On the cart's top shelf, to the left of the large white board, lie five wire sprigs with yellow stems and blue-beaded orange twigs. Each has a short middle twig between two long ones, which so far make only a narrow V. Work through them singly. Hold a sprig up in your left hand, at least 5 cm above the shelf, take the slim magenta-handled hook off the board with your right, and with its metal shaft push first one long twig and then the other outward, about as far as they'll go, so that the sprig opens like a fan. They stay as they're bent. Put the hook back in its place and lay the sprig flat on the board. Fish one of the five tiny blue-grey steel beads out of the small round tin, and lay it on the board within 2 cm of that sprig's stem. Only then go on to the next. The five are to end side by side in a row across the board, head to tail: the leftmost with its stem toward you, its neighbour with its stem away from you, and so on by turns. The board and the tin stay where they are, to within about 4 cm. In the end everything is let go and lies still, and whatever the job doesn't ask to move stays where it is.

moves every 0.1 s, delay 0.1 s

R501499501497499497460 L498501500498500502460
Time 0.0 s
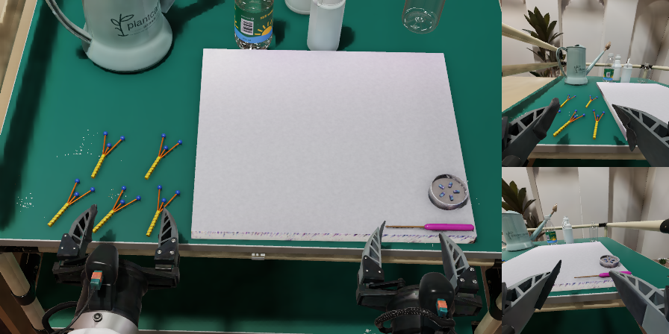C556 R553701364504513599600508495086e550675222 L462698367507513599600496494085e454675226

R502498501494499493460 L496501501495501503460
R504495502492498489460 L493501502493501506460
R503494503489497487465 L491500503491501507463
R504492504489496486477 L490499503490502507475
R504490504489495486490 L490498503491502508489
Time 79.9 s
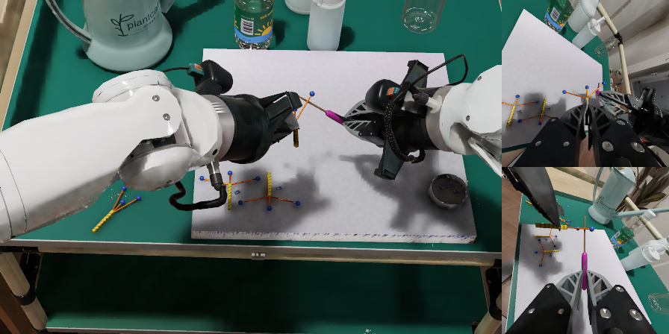C556 R530685395444567549530462587008e599626292 L514679385562562549570429502004e417621303

R501496491e507504492
R499500496
R499504503
R501507507
R510514507
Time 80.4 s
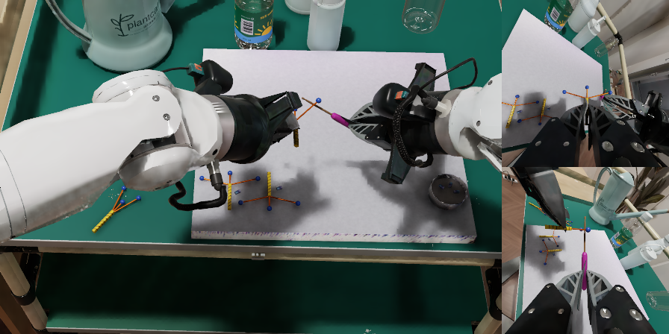C556 R532684393443566549530461587008e601627289 L514679385562562549570429502004e417621303

R517520505
R523521494495500494493 L501503499501500504496
R524517484492499488493 L503507498501500507496
R525509482492498486493 L508511496500501510496
R526509480492497486493 L508515496500500513496
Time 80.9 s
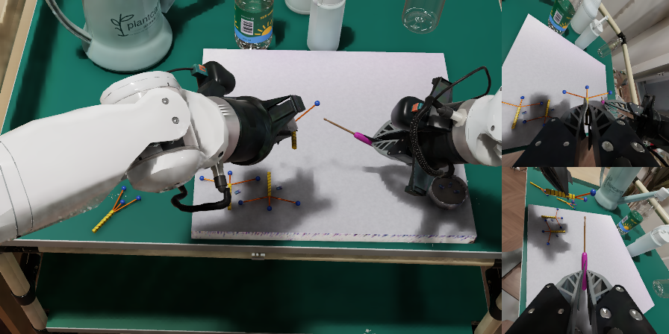C556 R543692389452577541524466591008e601625290 L514682385555567550577436502004e420620305

R527510479492497486493 L508515497500500514496
R528510479491497486493 L509515496500501514496
R526509480491497486493 L508515497500501514496
R527509481491497486493 L508516496500501514496
R525510481491497486493 L508515496500501514496
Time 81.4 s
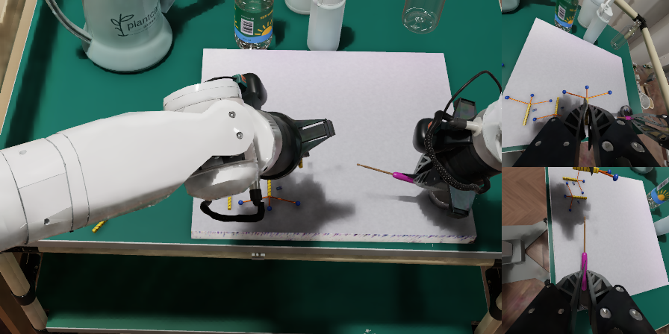C556 R556698378471593524512478597008e602620291 L517690384536579550591458501004e430619310

R523510483491497486493 L508515496500501515496
R518509486491497487493 L508515497500501515496
R516508489490497487493 L508516497500501514496
R512507492490497487493 L508516497499501514496
R508506496491497487493 L507516496499501514496
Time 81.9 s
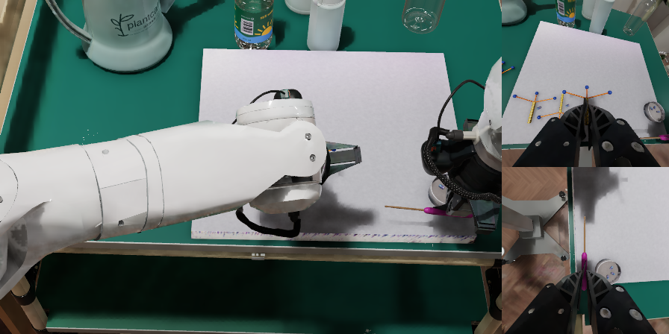C556 R565703370493600505503495600008e598617295 L519698383514585551599483501004e444619313

R504504499495498492493 L506509497500501508496
R501506501498500497493 L504507498500500505496
R502509500 L501507499499500505496
R500511499 L504507497499501505496
R500511499 L503506497499500504496
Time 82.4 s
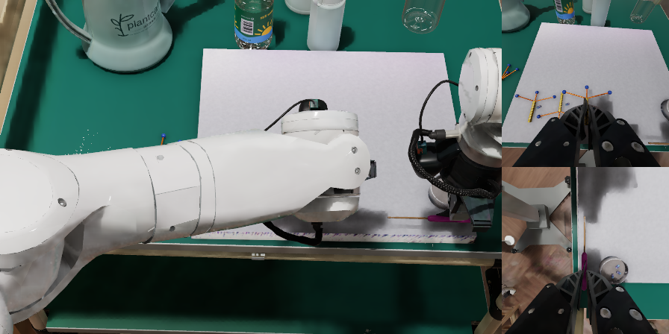C556 R566705370500600500502500600008e593616299 L520701382505586551600494501004e452619314

R500510499 L503506497499500503496
R500509499 L503506497499501503496
R500509499 L502506497499501504496
R499507500 L502505497499501503496
R499505499 L502503498
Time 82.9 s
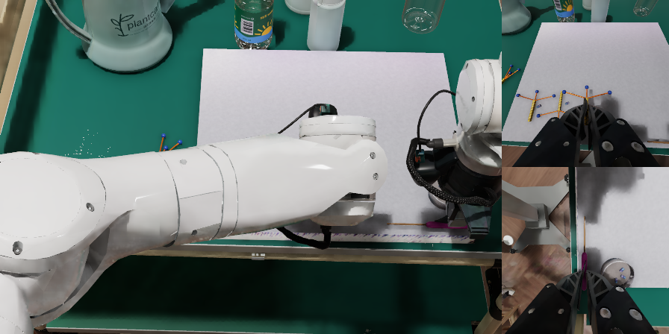C556 R567709370500600500502500600008e592618299 L521703382500586550600500501004e457620313

R499502499 L501502498
L501502498
L502502498
L502502498
L501502498
hold
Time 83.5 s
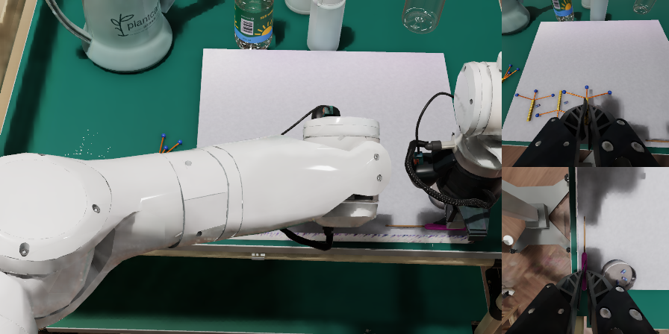C556 R566710370500600500501500600008e592619300 L521703381499587550600501500004e458620313

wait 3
R500500500500500500514
R500500500500500500511
R500500500500500500508
hold
hold
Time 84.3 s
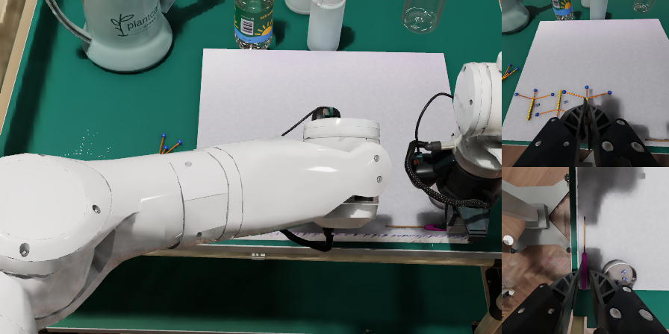C556 R566710370500600500501500600018e592618299 L521703381499587550600501500004e458620313

hold
R500493500
R500486500
R500484504502506503500
R501488506504512505500
R503491509504515506500
R502494510503515507500
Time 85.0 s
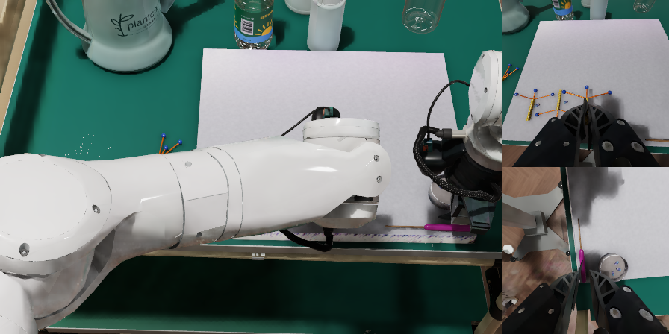C556 R567705371496600503513498599018e595617298 L521703381499587550600501500004e458620313

R504495514502515508500
R507497516502515508500
R507497518502515507500
R506498517501515507500
R503498511501509505500
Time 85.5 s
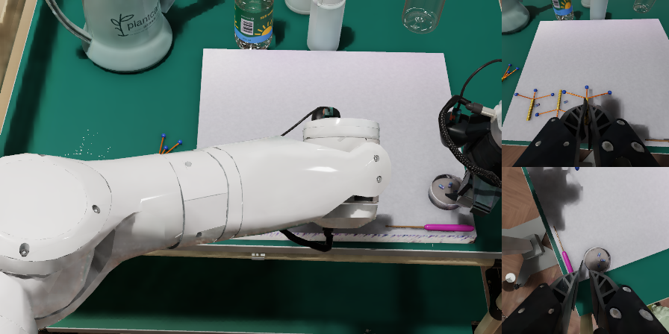C556 R570704378484598510539497592018e596619296 L521703381499587550600501500004e458620313

R502499507501505503500 L500505500
R501498505500505503500 L500510500501500500496
R501498505500505502500 L500511500
R500498505500504502500 L501509499
R499499505500503502500 L501507500501500499496
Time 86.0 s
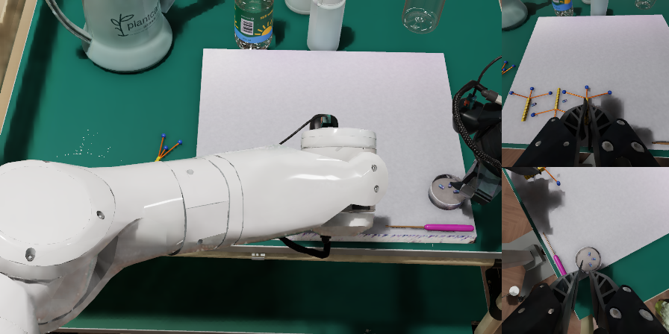C556 R571703381480597512550499587018e595621297 L521707381499586550600501500004e458622313

R500499504501503502500 L501507500
R499499504501503502500 L500507500
R501499503500503502500 L500506501
R500499503 L501503501
R499499501
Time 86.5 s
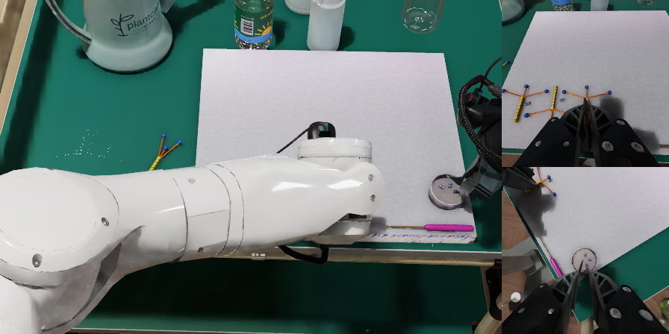C556 R572703382479597514554500584018e595621297 L521710381500586551600500500004e459624313

R498499500
R498499500
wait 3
R496503503500500500493 L500500500501500500514
R492507505500500500493 L500500500501500500508
R490508505 L500495499500500500505
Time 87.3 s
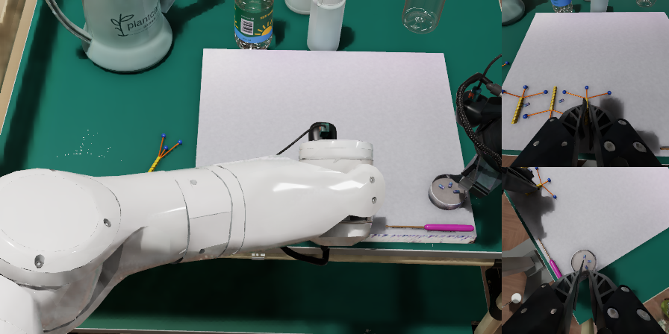C556 R571703383478597514554500584014e593622298 L521710381500586552600500500009e459623313

R492508505 L500488500
R495508504 L498480501497505504500
R497507503 L496478501495509507500
R499505502 L496481504497507506500
R499503502 L497485503498505504500
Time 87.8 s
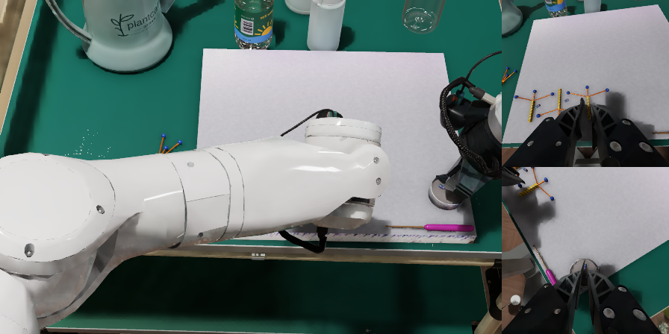C556 R568707385478597513554500584012e589624300 L520704380498588547599506492012e458620313

R500503501 L498488501498504504500
R500503501 L498488501498503503500
R499502501 L498490502498503502500
R499501501 L498490502499503502500
R500502502 L498490502499503502500
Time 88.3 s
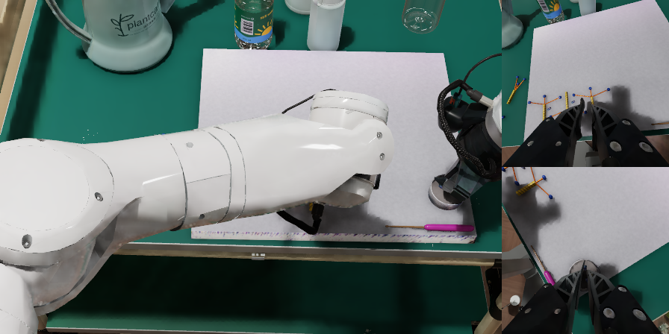C556 R567708385478597513554500584012e588624300 L519700380496590543598512484012e459616314

R500502502 L498490501498503503500
L498492502
L500495502
L501497501
L501498501
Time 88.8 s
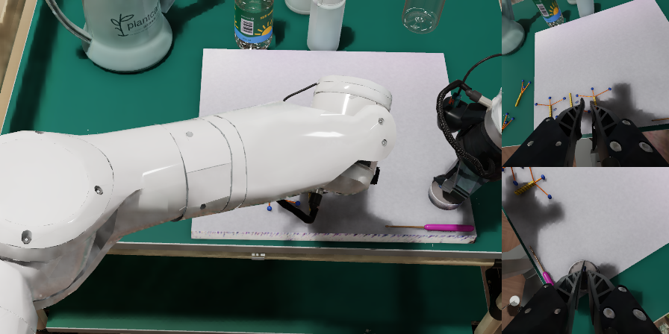C556 R567709385478597514554500584012e588624300 L518697381494591542597515481012e459614314

L501498501
L501498501
L501498500
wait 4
R500500500500500500488 L499500500500500500504
R500500500500500500488
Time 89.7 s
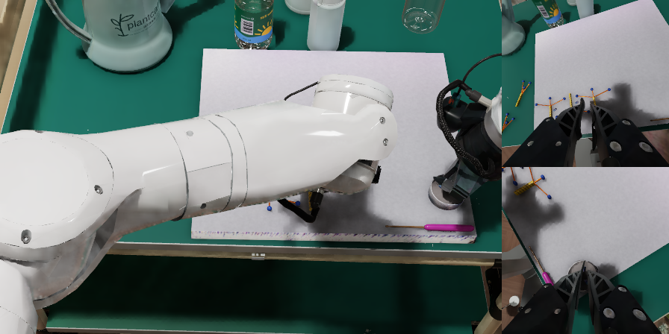C556 R567709385478597514554500584003e588624300 L519697381495591542597515481013e459614314

hold
hold
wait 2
R500497500 L485502498497504503500
R500493500 L471505496495509506500
R500492500 L469504498495508506500
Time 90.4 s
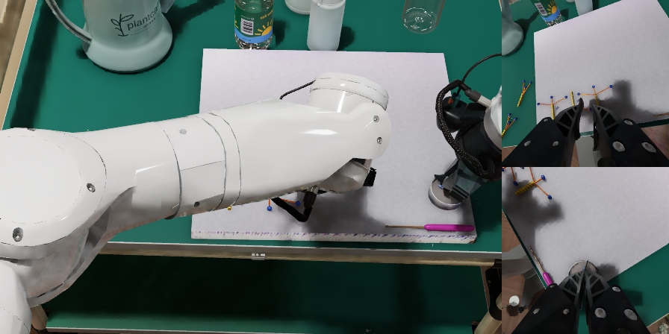C556 R567708385478597514554500584003e588624300 L513698380494592539595518474015e456613314

R501489500 L469505496495508506500
R501487500 L466505496494509507500
R502487501 L469505497495507506500
R487488499500497500498 L472504497495507505500
R472489497500494500498 L470505495494509506500
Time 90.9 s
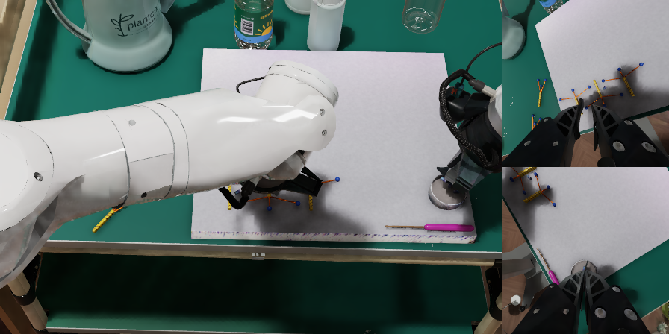C556 R566704385478597514553500585003e589622300 L500699379489594532589523461015e448610315

R465489497500493500498 L467505496494508506500
R465492497500495500498 L469505496494508505500
R465496497500496500498 L469505496494508505500e491486499
R462497497500496500498 L468505496494508505500e494483499
R462499497500496500498 L466503497494509506500
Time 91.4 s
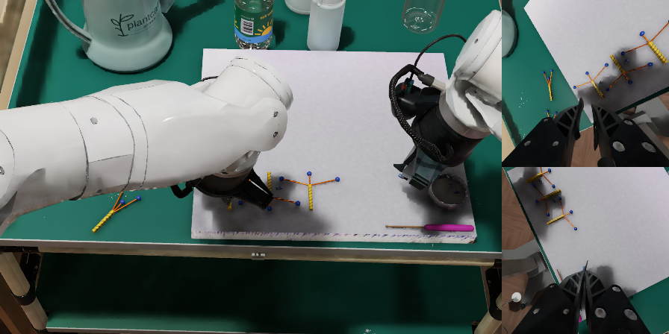C556 R548701384477597511545501589003e585621303 L484702377485596523578526443015e441606314

R462500497501496500498 L466504496494509506500
R463501496500496500498 L467505495494508505500
R463505495500495501498 L467505495493508505500e501482499
R466508496500494500498 L467504497493508505500e504483500
R472510496500495500498 L471502499495508505500
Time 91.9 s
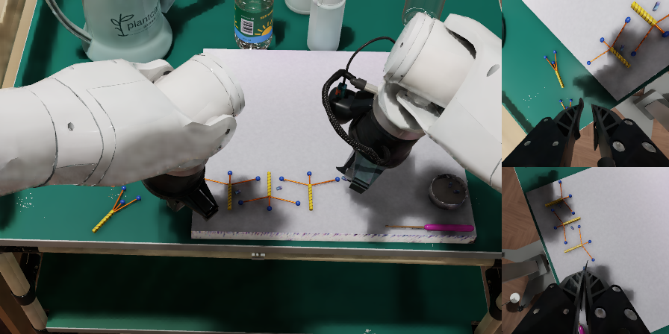C556 R529702383476597510538500593003e578623306 L468705375480597514566524428015e439601313

R481507498500496500498 L479502499497505503500
R494509499 L483502498497504502500
R500510500 L483503498496504502500e511488501
R501510499 L483502499497503503500e514487501
R501508499 L484499501498504504500
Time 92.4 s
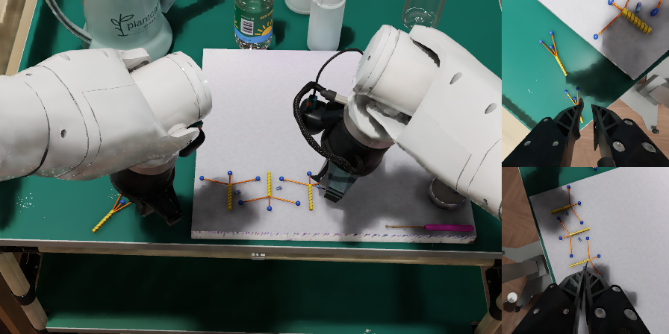C556 R524707383475596509534500594003e573625307 L459706374478597510559521422015e441596313

R501506500 L489500500498503502500
R501506500 L491501500499502501500
R500505500 L492501500499502501500e513492501
R501506500 L491501498498502501500e516491501
R501505500 L489499500499503503500
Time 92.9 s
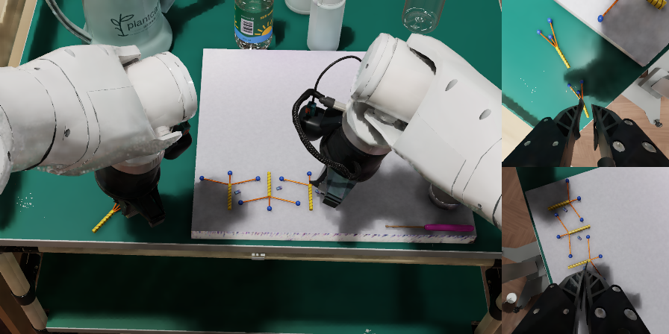C556 R524709383475596509534500594003e572626307 L456707373477597508555519419015e444594313

R501504499 L493500501
L498501500
Le506499501
Le506499500
hold
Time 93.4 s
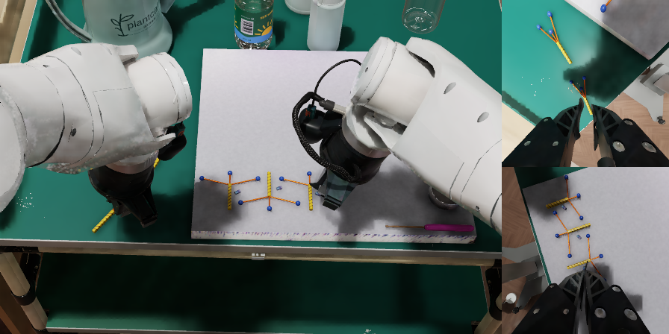C556 R524710383475596509534500594003e571627307 L454707374476597508553520418015e446592313

hold
hold
hold
R501500500500500500514 L500500500499500500508
R501500501500500500508 L499500500500500500508
R501500501500500500505 L499500500500500501505
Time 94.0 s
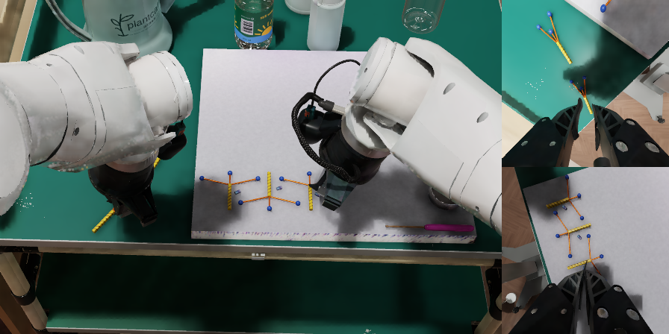C556 R524710383475597509534500594009e571627307 L454706374475597507553520418020e447592313

hold
hold
hold
hold
R500492500
R500485500
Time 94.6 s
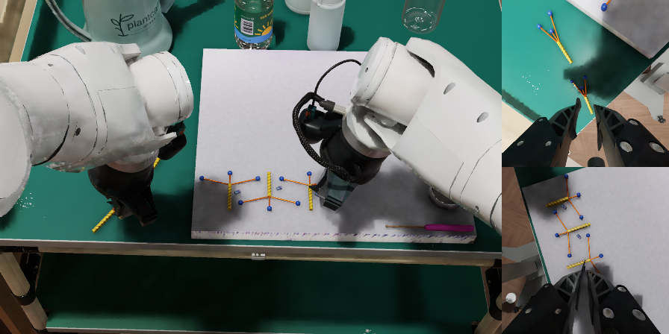C556 R524710382475597509534500594011e572625307 L454706374475597507553520418022e448592313

R511479498500495496500 L499501500498503501500
R522478495500490492500 L499502500496506502500
R531485495500490491500 L499503500494508502500e521504502
R535492493500492493500 L499503500493509502500e523507502
R531497493500495495500 L497501502495508503500
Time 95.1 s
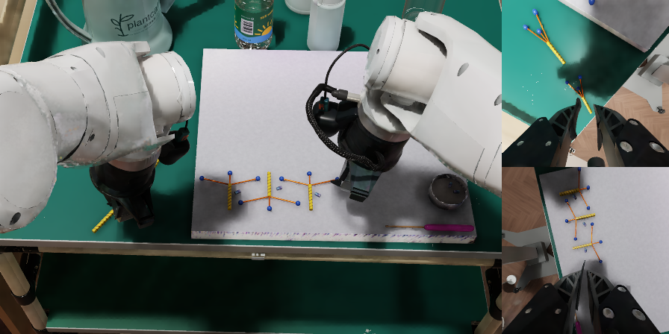C556 R533702380484599505522498597011e577620307 L454707373474596502545515412022e452594314

R530499493500495496500 L498502502494507503500
R531500491499494495500 L499503500493508503500
R530500493499496496500 L499503501494508502500
R529500493500495496500 L499502501494508501500
R531500492500495496500 L499501501494508502500
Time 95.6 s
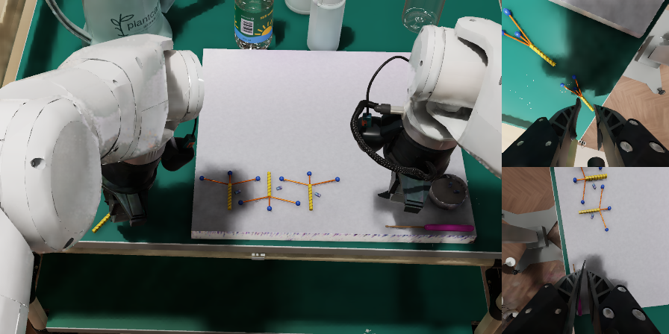C556 R548702375491600503513498599011e585617304 L453708373469595495532506405022e459599314

R529500492499496496500 L500502501494507502500
R516500496499497498500 L501502501497504501500
R512499497500497498500 L498505501
R515499497500497498500 L497507500
R516499497 L497509499
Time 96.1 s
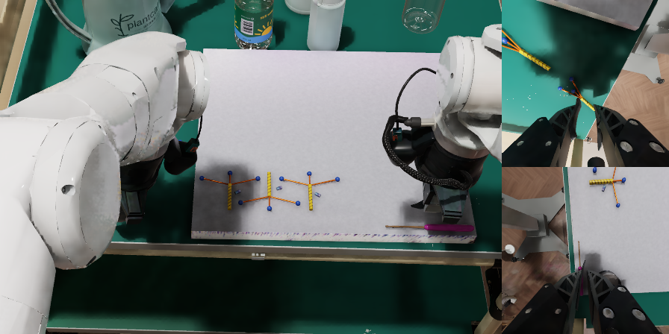C556 R559703372496600501506499600011e590615301 L452710373466594492524500403022e461603314

R512499497499498498500 L497507499
R510499498 L497505499
R508499499 L497504500
R509499499500499499500 L498505499
R508499498 L498505499
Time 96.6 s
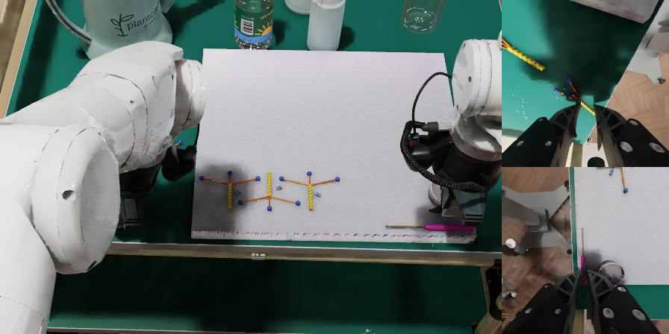C556 R564703370499600500503500600011e592614300 L451712373466594492524500403022e461606314

R507499498500498499500 L498504500
R506499499 L498503500
R503499500 L498501500
hold
hold
